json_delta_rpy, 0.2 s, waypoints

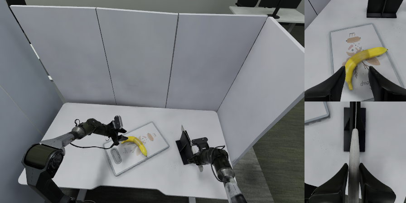R 251 -289 138, 32 10 -94, 31 -95 1, 18. L 352 108 138, 27 -64 -72, -93 -37 -2, 41. Camera -96 -65 929, 67 4 -74, 8 -100 2

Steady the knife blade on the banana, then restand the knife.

{"right": {"position": {"x": 1.2, "y": -0.6, "z": 11.6}, "rotation": {"roll": -0.3, "pitch": 0.2, "yaw": 0.1}, "grip": 0.00}, "left": {"position": {"x": -0.1, "y": 0.0, "z": 0.4}, "rotation": {"roll": -0.5, "pitch": 0.2, "yaw": 0.3}, "grip": 0.40}}
